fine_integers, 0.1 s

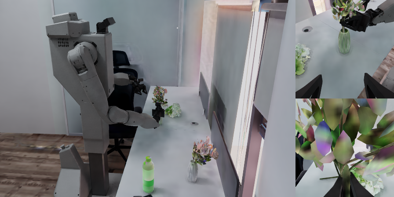R 480 283 157, 14 96 25, 99 -14 -4, 9. L 317 461 214, 60 -69 -41, -75 -66 1, 58. Camera 571 -1757 980, -9 93 -34, 100 10 0
47957,28339,15692,-11264,-9358,-14075,931,31715,46120,21369,21106,-9408,13668,5844

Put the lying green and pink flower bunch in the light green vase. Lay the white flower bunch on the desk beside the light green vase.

47943,28347,15692,-11258,-9374,-14069,4850,31923,46244,21445,21153,-9402,13629,6020
